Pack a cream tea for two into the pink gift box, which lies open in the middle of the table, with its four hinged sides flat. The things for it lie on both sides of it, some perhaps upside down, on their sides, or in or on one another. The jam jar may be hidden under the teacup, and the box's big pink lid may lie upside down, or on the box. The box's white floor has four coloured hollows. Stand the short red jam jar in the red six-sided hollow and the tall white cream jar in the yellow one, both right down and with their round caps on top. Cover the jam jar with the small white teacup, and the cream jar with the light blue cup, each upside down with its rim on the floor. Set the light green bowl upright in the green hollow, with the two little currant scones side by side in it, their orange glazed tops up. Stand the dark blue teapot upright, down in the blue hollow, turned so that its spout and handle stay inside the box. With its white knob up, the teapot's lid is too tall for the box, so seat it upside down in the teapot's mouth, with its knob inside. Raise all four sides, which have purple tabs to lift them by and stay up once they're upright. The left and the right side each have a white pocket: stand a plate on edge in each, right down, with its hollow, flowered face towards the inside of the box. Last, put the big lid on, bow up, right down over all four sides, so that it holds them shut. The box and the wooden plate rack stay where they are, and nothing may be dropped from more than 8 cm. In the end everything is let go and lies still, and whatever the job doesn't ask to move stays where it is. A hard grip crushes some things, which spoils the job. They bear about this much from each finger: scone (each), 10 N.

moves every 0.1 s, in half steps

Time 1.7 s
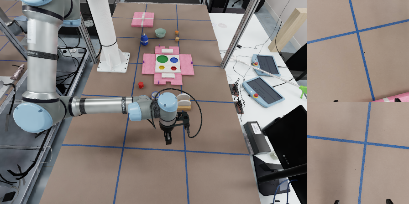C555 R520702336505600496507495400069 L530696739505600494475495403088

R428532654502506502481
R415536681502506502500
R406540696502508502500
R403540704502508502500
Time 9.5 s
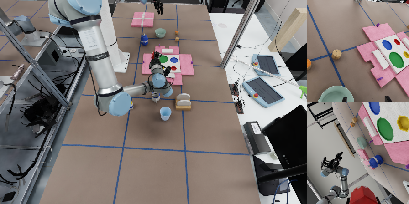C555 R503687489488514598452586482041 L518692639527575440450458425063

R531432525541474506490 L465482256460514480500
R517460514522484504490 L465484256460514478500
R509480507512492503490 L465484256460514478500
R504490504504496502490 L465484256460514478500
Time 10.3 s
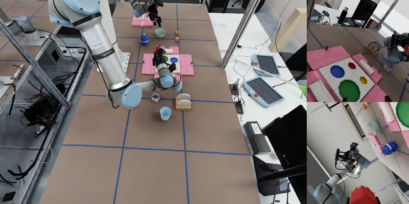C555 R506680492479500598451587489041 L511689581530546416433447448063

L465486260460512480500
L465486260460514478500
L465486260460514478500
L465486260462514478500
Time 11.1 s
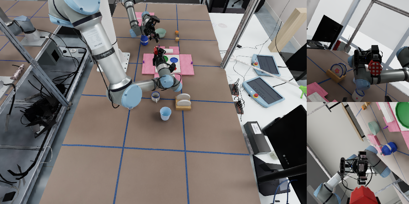C555 R507680492479500598451586489041 L503686524524511404419448473063

L477490347475508486500
L483492383481506490500
L489494425487504493500
L494496456494502497500
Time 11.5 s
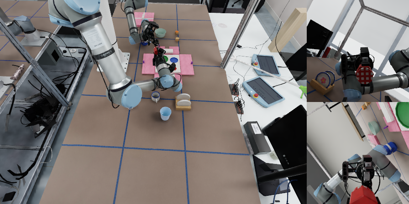C555 R507680492479500598451587489041 L501685509522502402416450480063

L496498476
L497498488
L497500494
hold
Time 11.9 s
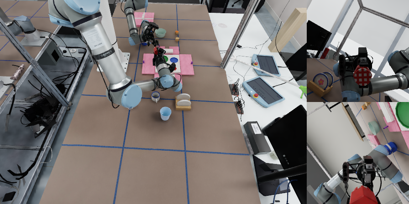C555 R507680492479500598451587489041 L501685507522501402416450481063

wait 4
L506492497
L512484495
L522474482498502500500
L531462471
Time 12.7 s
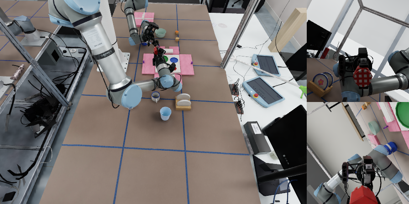C555 R506680492479500598451587489041 L501684506521501402416450481063

L534462457
L533470447
L528478437
L526486431
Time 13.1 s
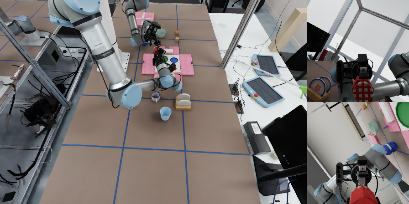C555 R506680492479500598451587489041 L505680500521500402416450482063

L522492434
L518494438
L515496450
L512498461
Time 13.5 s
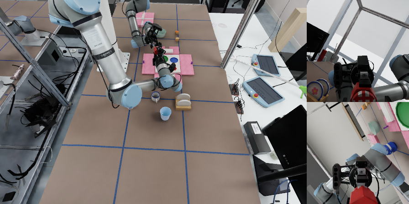C555 R506680492479500598451587489041 L507679492521500402416450482063

L510498475
L507498485
L505498493
L504498498
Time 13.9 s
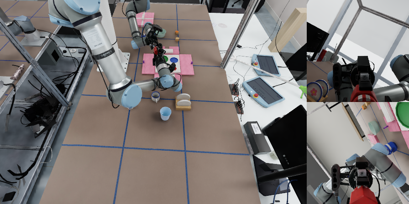C555 R506680492479500598451587489041 L507679490521500402416450482063

L504498500500502500460
L504498502500502500460
L502498502500500500460
hold
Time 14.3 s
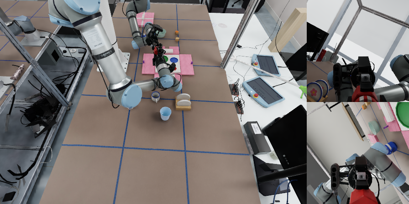C555 R506680492479500598451587489041 L508679490520500402415450482047

L500498500500500500460
L498498500500500500460
L498498500500500500460
L498498500500500500460
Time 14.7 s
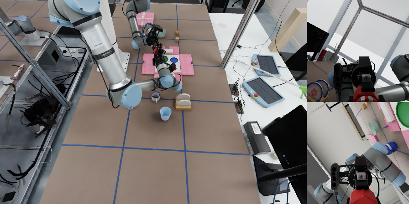C555 R506680492479500598451587489041 L508679490521500402415450482045

hold
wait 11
R500500500500500500514
R500500500500500500514
R500500500500500500514
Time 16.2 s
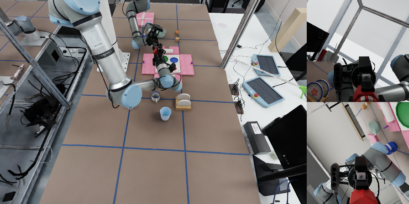C555 R506680492479500598451587489041 L508679490521500402415450482045

R500500500500500500514
R500500500500500500514
hold
hold
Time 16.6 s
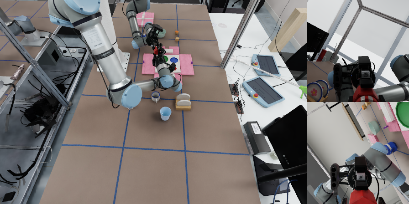C555 R506680492479500598451587489055 L508679490520500402415450482045

hold
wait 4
R503500486
R505500469
R515500430
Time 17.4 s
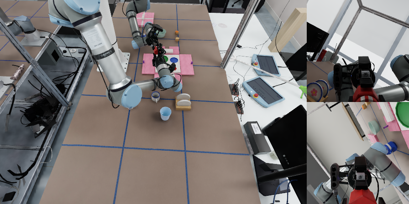C555 R507680490479500598451587489055 L508679490521500402415450482045

R524500395
R524502369487510489500 L501508528506500501490
R522504353474520478500 L501516554513498505490
R515506346454530464500 L524546566538494514490
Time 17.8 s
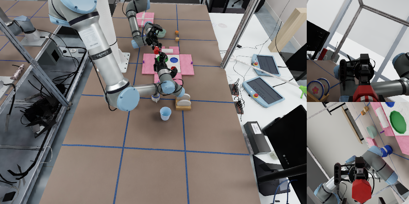C555 R509681476482505598454588487055 L507680492521503402416449481045

R507504343439538452500 L551572567560490522490
R503506341424540445500 L576598561583486530490
R498504337416540444500 L594616555600484537490
R494504334406532447500 L603626552608482540490
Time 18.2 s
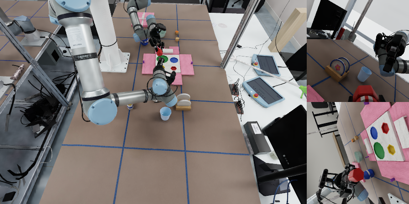C555 R511682458503535594470590468055 L515691498523535409423450461045

R492504330401526449500 L608632554615480543490
R489504326394516460500 L610632556615480543490
R489504322388506469500 L608628554617480545490
R486504316388496481500 L608626554617480545490
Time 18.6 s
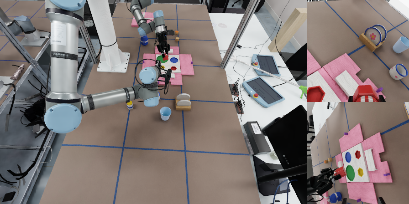C555 R511682439520567571481574436055 L528708504519576438435463434045

R484504309385488493500 L608628556617480545490
R481504301384478507500 L600624553608480542490
R476502293383472519500 L593618547600482539490
R475500300390468529500 L570604537575486529490
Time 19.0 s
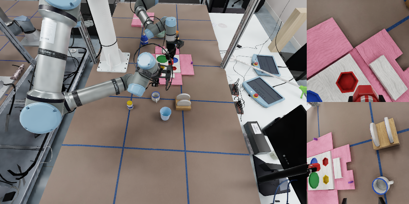C555 R511683421520589542485545412055 L540725510507598481445488417045

R471498304397468536500 L549592527554490521490
R469496328413470536500 L530568517533494513490
R468494354427474535500 L519552510519496506490
R469492388447480529500 L511532505508498503490
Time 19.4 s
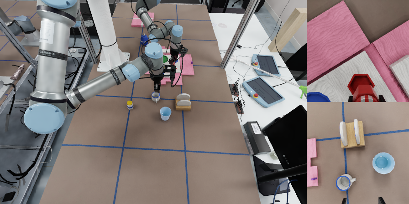C555 R510684403508599512491512401055 L544735512500600499448499414045

R475490426466486521500 L506518501
R482492458481492514500 L504508500
R490494479491496507500 L502504498
R495496490
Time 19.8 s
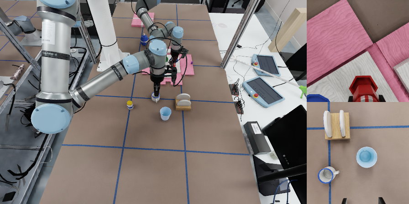C555 R507684397500600501495501400055 L545736513500600500449500414045

R498496496
hold
hold
hold
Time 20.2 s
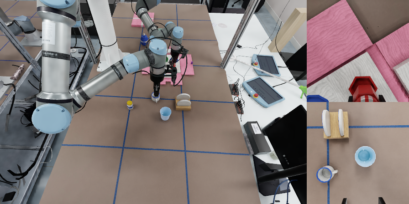C555 R507683396500600500495500400055 L545736513500600499449500414045

hold
hold
hold
L502500500
L504500500
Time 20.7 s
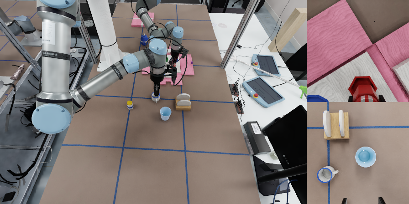C555 R507683396500600500495500400055 L545736512500600499448499414045

L510504499
L514506499500498498490
L516510498
L514512501
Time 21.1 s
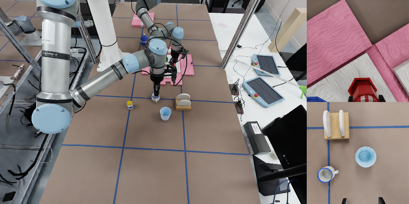C555 R507683396500600500495500400055 L546737512500600499449499414045

L512514501
L510514503
L508514501
L506516501
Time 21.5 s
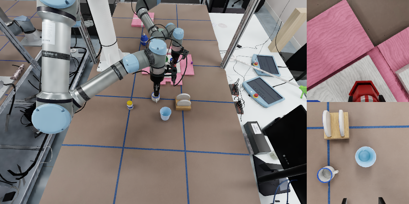C555 R507683396500600500495500400055 L547739512501600499449500414045

L504516502
L502518502
L500516500
L500514500
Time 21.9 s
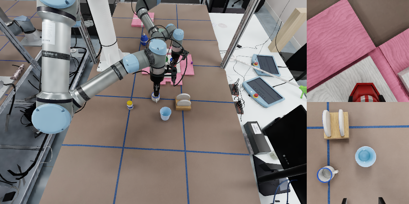C555 R507683396500600500495500400055 L547741512501600499449500414045

L500510500
L500508500
L502506500
hold
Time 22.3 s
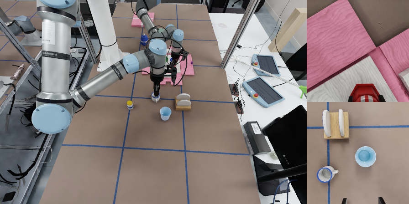C555 R507683396500600500495500400055 L547742512501600499449500414045

hold
hold
hold
hold
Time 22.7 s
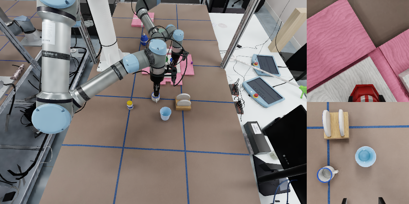C555 R507683396500600500495500400055 L547742512501600499449500414045

R488510505500504500507 L500500502500500500516
R475522508500510500507 L500500502500500500516
R438550522500524500507 L500482502500500500516
R405576533500536500507 L498462502500500500516
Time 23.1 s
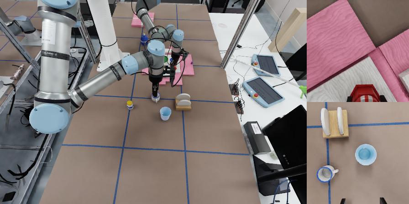C555 R504686397500600500491500400060 L547741512501600499449500414055

R374600544500548500500 L482430524500502496509
R350616551500556500500 L468404547497502494500
R337626556502562500500 L440396590493506489500
R329630559502564500500 L416396625489508485500
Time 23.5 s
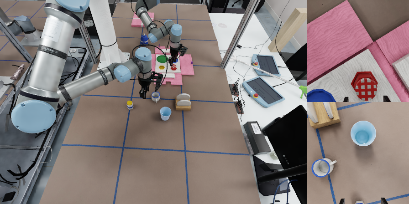C555 R488700403500600500470499405061 L543732516503600498448500415059

R327630559502566500500 L394406651486510481500
R327628559502566500500 L377414666484510479500
R342618553502560500500 L368426673484510479500
R358606546500554500500 L366432678484510479500
